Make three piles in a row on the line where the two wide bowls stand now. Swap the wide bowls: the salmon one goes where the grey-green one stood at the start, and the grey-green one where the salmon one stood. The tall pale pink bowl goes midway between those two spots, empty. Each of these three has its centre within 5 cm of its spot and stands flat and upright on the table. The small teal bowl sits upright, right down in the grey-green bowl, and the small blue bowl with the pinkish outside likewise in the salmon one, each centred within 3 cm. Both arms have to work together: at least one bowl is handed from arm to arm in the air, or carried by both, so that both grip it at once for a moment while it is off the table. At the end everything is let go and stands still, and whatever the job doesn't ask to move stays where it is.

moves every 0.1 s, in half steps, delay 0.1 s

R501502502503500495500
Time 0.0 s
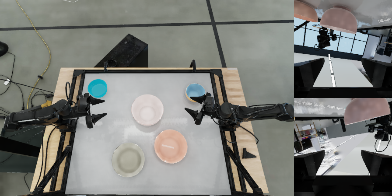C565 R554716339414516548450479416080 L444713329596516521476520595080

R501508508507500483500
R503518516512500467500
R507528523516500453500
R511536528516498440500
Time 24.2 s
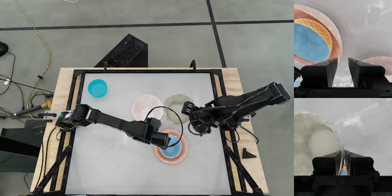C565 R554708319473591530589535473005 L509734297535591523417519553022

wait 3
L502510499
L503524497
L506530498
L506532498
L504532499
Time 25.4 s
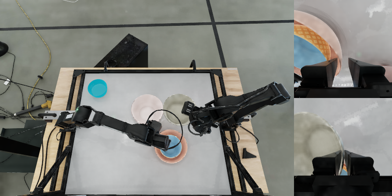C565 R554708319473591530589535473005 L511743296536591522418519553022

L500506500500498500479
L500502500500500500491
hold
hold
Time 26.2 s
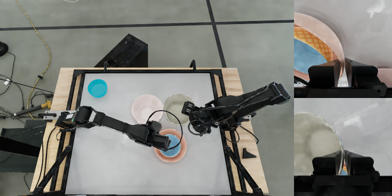C565 R554708319473591530589535473005 L510743296535591523417519552005

L446426476500496500496
L427432469500494500496
L422440468500494500496
L422440467499494498496
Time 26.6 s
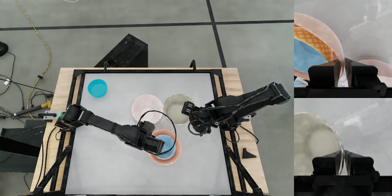C565 R554708319473591530589535473005 L497728291534591524415518550005

L422440467499494498496
L425446470500494500496
L430448472
L459468484
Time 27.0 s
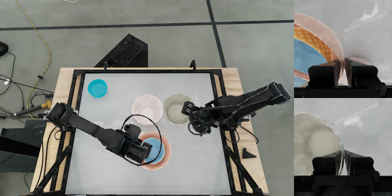C565 R554708319473591530589535473005 L484718285533591526414518547005

L487488494
hold
hold
hold
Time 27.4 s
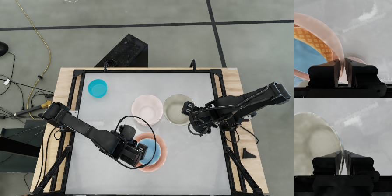C565 R554708319473591530589535473005 L481715283533591526413519546005

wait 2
L493506492498498501496
L468526473498496501496
L436552451499494503496
L407572440499492503496
L389580444498492501496
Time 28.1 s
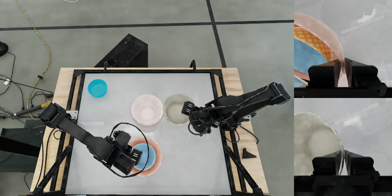C565 R554708319473591530589535473005 L472722277532591526412518544005

L383580456500492500496
L388572473500490500496
L408556490502492499496
L441536498
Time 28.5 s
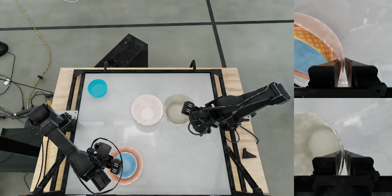C565 R554708319473591530589535473005 L450736269530591528409518538005

L477514501
L496502501
hold
hold
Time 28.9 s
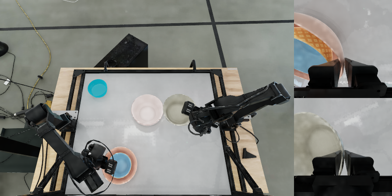C565 R554708319473591530589535473005 L444739269530591529409518537005

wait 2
R495506491500498500496
R488528464500492500496
R482554430500484500496
R486574404497478499496
R500588389499472498496
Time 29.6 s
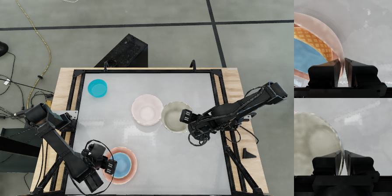C565 R551715309471592528591535480005 L444739269530591529409518537005

R514590388500472500496
R527584401500476500496
R530568423501480502496
R525544454501486502496
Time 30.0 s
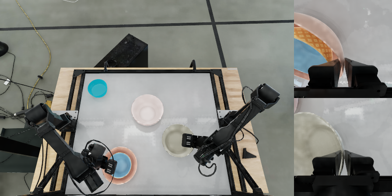C565 R555732288466592521594535497005 L444739269530591529409518537005

R512518484
R501504497
hold
hold
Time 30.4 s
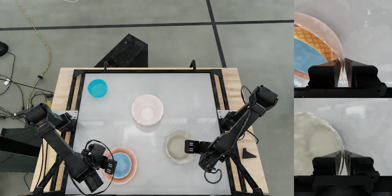C565 R557736284465591520593536501005 L444739269530591529409518537005

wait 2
R501504502 L502504499
R502510499 L502508499
R501512502 L502510499
R501512502 L502510499
R500510500 L502508499
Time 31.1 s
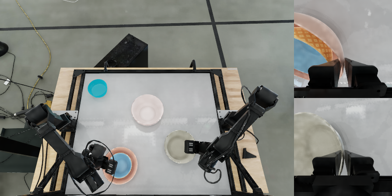C565 R557738284465591520593536501005 L445740269530591529409519537005

R498510501 L502508499
R499508503 L502508499
R501506502 L500506500
R501506502 L500506500
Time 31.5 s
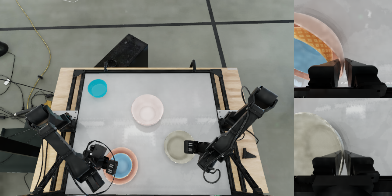C565 R557739285465591520593536500005 L445742269530591529409519537005

R501510502 L500508500
R501510502 L498510501
R500510500 L498510501
R500508500 L500508500
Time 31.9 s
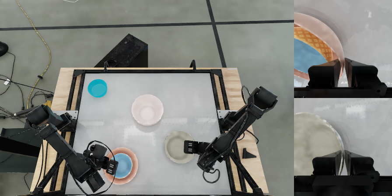C565 R557741285465591520593536501005 L445743269530591529409519537005

R501506502 L500508500
R500506500 L500508500
R501506502502500499522 L499506503500500500514
R500502500500500500522 L500504500500500500509
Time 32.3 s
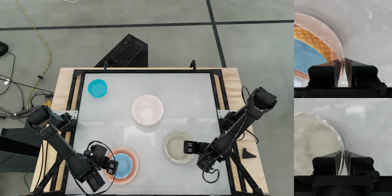C565 R557742285465591520593536501006 L445744269531591529409519537006

R503502501499502498517 L500502500500500500506
hold
hold
hold
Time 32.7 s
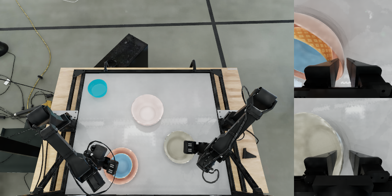C565 R557742285465591520593536500025 L445744269531591529409519537014

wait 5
R508474499 L494476502
R517450501 L490450503
R523422513501500502540 L485422526500500500529
R524410528503500503540 L483408550500500500529
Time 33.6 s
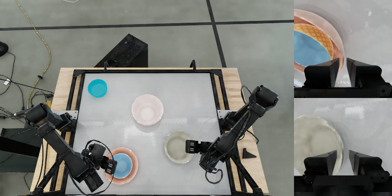C565 R559736285465591520593536500031 L444738270531591528409520537019

R514414542504500505540 L483414577500500500518
R508426552504500505522 L484426593
R505430555504500507510 L484434600
R505430555504500507500 L482432599
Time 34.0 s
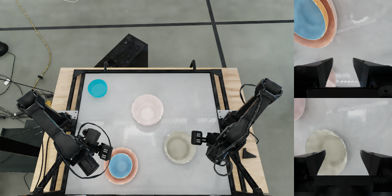C565 R562719293462590522592539501078 L441721285531591528409520537042

R503430556504500507500 L482432600
R503432556504498505500 L484432600
R505430555504500505500 L483430598
R505432555506500506500 L483430596
